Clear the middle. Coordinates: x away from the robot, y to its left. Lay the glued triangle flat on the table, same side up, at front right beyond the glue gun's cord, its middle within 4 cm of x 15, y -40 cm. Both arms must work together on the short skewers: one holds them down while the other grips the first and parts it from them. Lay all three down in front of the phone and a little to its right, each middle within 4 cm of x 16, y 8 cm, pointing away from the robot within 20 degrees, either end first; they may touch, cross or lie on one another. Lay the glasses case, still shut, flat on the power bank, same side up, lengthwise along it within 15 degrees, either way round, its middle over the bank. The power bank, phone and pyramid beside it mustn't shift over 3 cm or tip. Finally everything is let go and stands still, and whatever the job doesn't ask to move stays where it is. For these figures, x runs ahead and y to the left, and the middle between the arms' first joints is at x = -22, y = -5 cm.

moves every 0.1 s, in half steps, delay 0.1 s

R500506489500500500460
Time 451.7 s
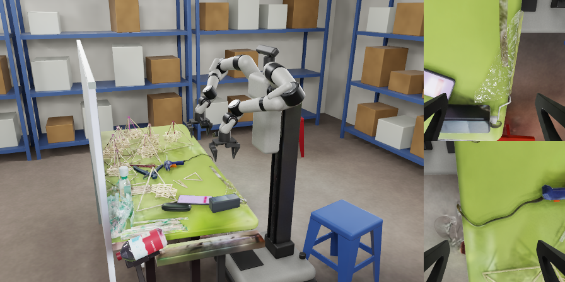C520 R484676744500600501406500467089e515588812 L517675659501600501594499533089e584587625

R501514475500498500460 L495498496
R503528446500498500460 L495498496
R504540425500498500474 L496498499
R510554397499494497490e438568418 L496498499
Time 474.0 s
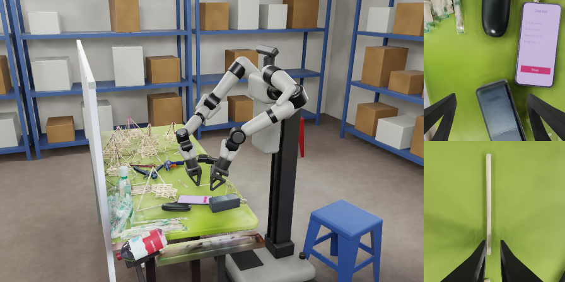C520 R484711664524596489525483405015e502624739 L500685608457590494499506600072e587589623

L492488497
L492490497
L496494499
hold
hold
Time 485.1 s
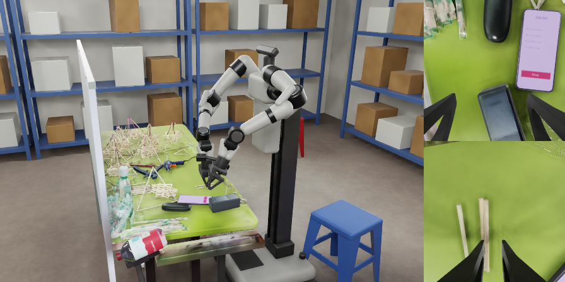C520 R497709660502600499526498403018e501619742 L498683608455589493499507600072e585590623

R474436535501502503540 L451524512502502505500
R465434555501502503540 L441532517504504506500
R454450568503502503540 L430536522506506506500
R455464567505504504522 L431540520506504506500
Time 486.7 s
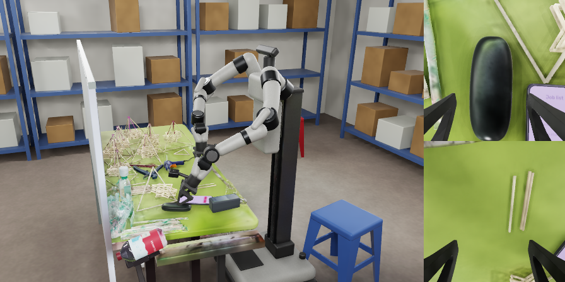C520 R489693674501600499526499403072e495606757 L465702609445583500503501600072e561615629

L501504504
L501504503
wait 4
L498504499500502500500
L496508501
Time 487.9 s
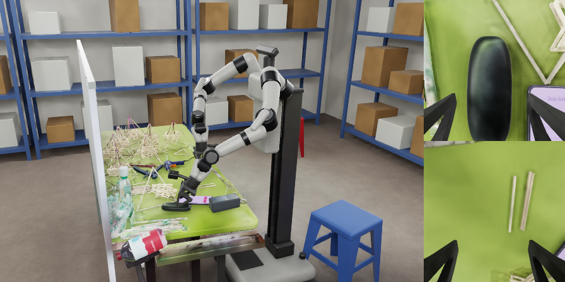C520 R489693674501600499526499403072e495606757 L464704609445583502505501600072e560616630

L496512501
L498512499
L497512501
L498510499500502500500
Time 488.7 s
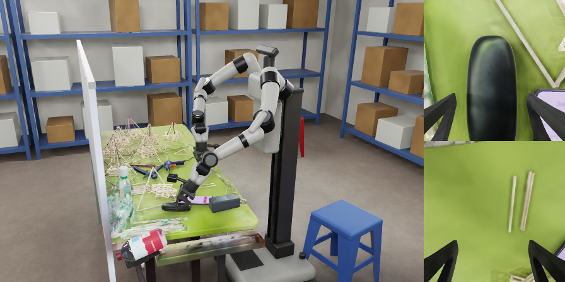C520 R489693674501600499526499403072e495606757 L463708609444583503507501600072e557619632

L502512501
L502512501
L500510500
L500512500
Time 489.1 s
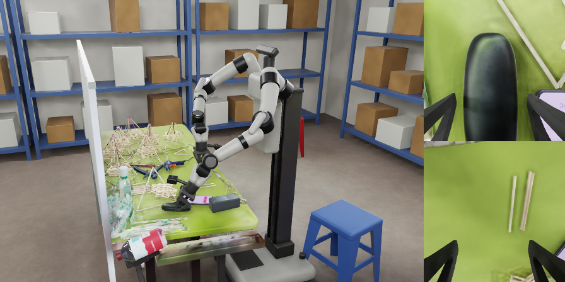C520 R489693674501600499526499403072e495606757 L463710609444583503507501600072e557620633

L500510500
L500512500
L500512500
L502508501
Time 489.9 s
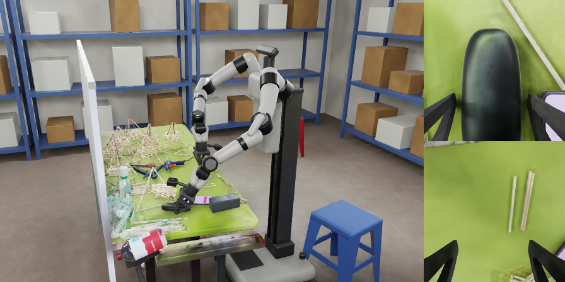C520 R489693674501600499526499403072e495606757 L463712609444583503507501600072e555622634

hold
L503500499
L501498498
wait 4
L500498500500500500487
L500498500500498500487
L500500500500498500475
L499500502500500500483
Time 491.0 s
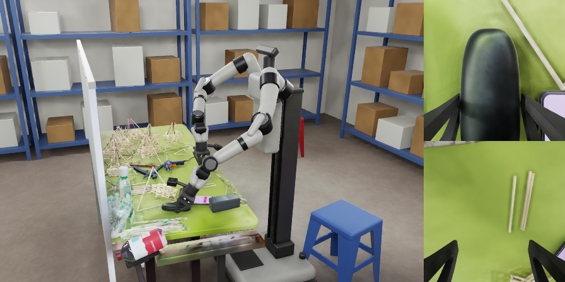C520 R489693674501600499526499403072e495606757 L463712609444583503506501600056e555621634

L499500502500500500489
L500500500500500500490
L500500500500500500490
L500492500
L500486500
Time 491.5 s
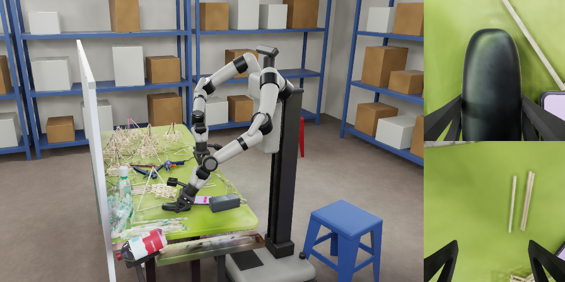C520 R489693674501600499526499403072e495606757 L463712609444583503506501600053e556621634

L504464499
L508444496
L509422493
L512416490
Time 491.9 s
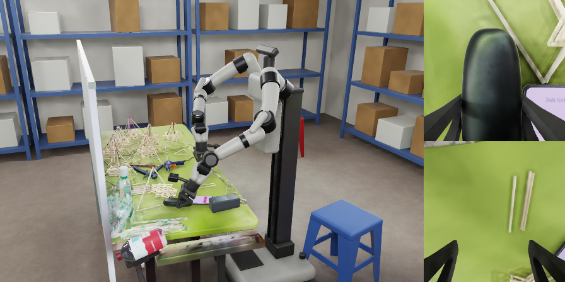C520 R489693674501600499526499403072e495606757 L465706612445584504507499600053e559618631

L513434488
L510458489
L508484495
L501494496
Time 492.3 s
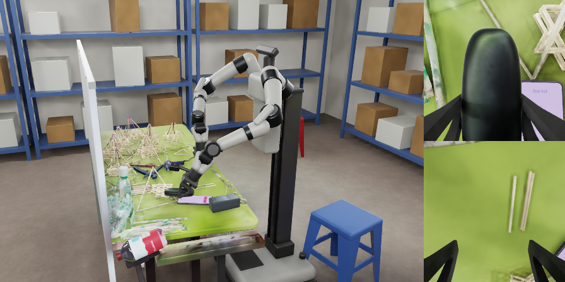C520 R489693674501600499526499403072e495606757 L466695611445583503506500600053e564611627

L499496496
L499496496
L499496496
L499496496
L499496497
L499496497
hold
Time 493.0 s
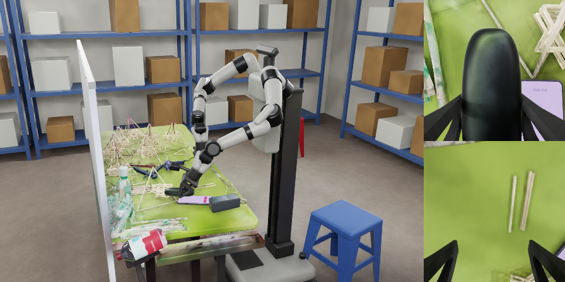C520 R489693674501600499526499403072e495606757 L467695610445583503506501600053e564610627

hold
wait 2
L508500501500498500490
L518500502500496500490
L542500500500492500490
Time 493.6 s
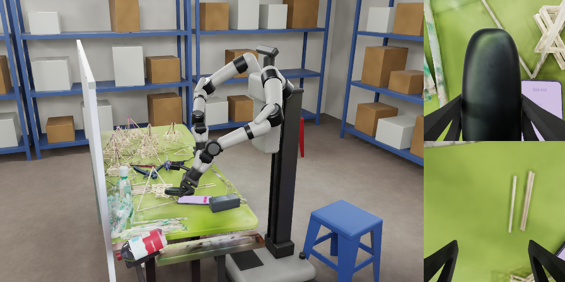C520 R489693674501600499526499403072e495606757 L467694610444583502505501600053e566609626

L562502499500488500490
L590506499501484498490
L607506498501482498490
L620502497499478497490
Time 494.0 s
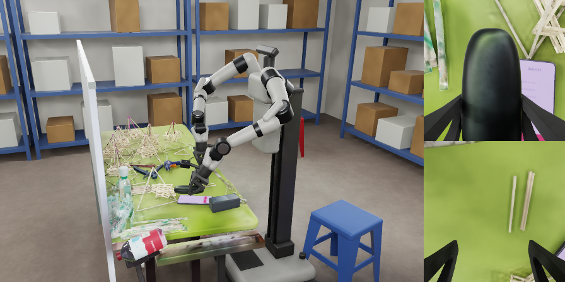C520 R489693674501600499526499403072e495606757 L479692612444582498497500600053e576604624

L628500493499476497490
L625500496501478498490
L619500494499478497490
L593510495498482499490
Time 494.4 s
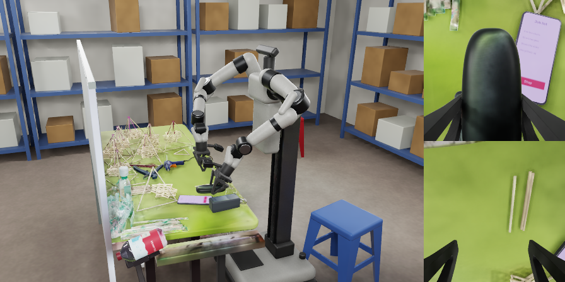C520 R489693674501600499526499403072e495606757 L503692613445583489481500598053e590594623

L573520497500484500490
L543532499501490498490
L515534505500496500490
L504528501
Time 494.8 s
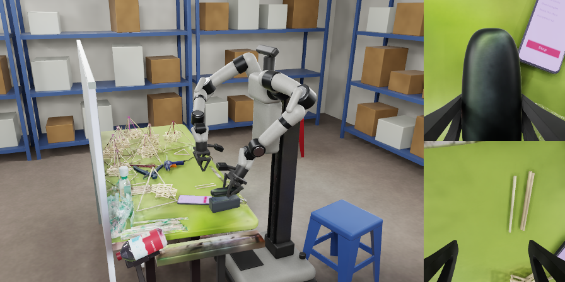C520 R489693674501600499526499403072e495606757 L516696613447583484472501596053e595590624

L501520503
L501512503
L499508502
L499506502
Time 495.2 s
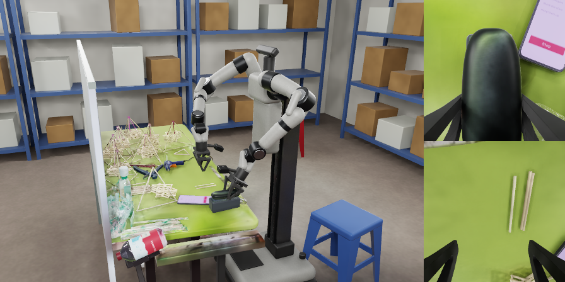C520 R489693674501600499526499403072e495606757 L517699613447583484471500596053e595592623

L499506502
L500504500
L500504500
hold
hold
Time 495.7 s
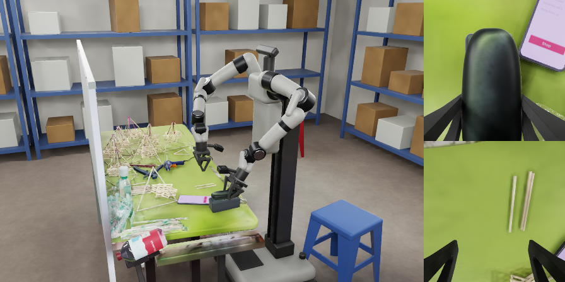C520 R489693674501600499526499403072e495606757 L517699613447583484472501596053e594593623

hold
L500502500500500500521
L500502500500500500521
L500502500501500498515
hold
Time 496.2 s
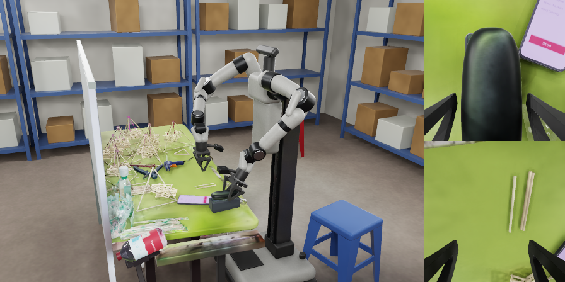C520 R489693674501600499526499403072e495606757 L517699613447583484472501596071e594593623

hold
hold
hold
hold
hold
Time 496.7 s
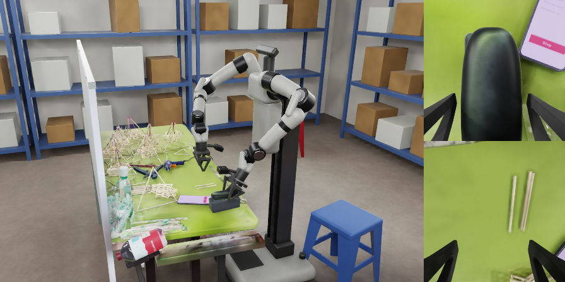C520 R489693674501600499526499403072e495606757 L517700613447583484472501596072e594593623

L499494502
L498488499
L497472497
L492458497
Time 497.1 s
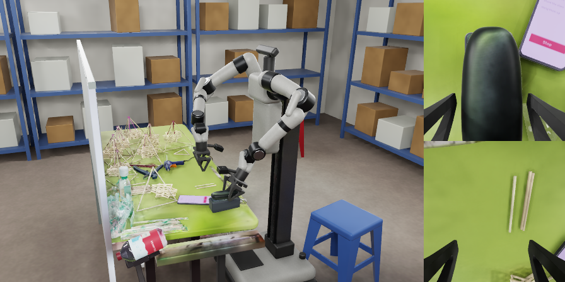C520 R489693674501600499526499403072e495606757 L517699613448584484472501596072e595592623

L493446495
L494442494
L493444495
L494450494
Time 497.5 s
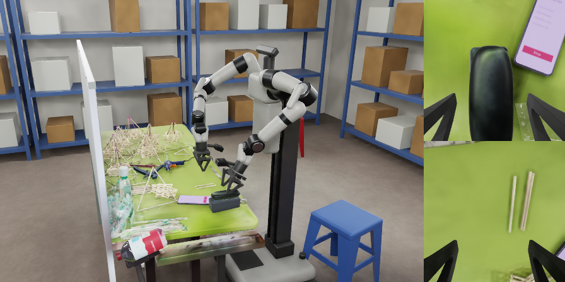C520 R489693674501600499526499403072e495606757 L515689613448584484472501596072e596586624

L495464496
L497474497
L500488500
L500494500
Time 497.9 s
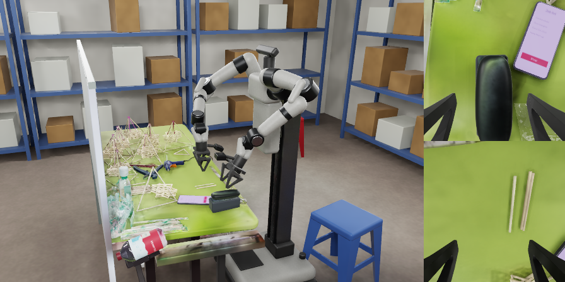C520 R489693674501600499526499403072e495606757 L514683612448584483472501596072e598583625

hold
hold
hold
hold
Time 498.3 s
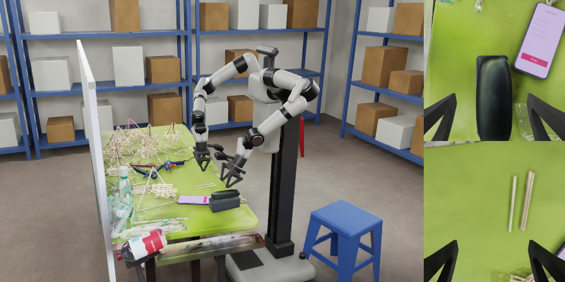C520 R489693674501600499526499403072e495606757 L514683612448584483471501596072e598582625

hold
hold
hold
hold
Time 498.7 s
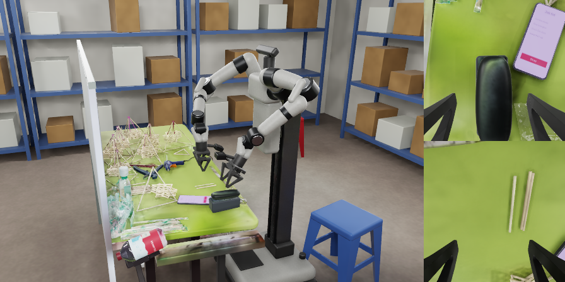C520 R489693674501600499526499403072e495606757 L514683612448583483472501596072e598582625

hold
hold
hold
hold
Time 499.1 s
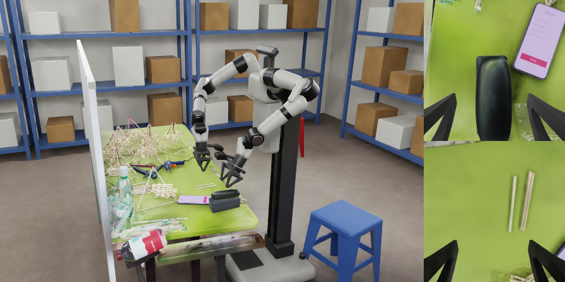C520 R489693674501600499526499403072e495606757 L514683612448583483472501596072e598582625

done
